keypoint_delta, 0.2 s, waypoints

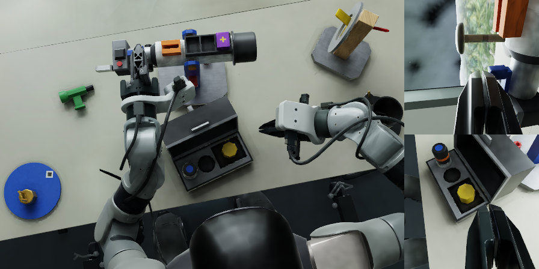R 117 824 178, -78 62 6, 8 0 100, 0. L -105 726 297, -8 15 99, 1 99 -15, 0. Camera 933, 0 98 20, 100 0 0

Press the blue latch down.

R493495504503503496502503496 L498487464500514499496489502
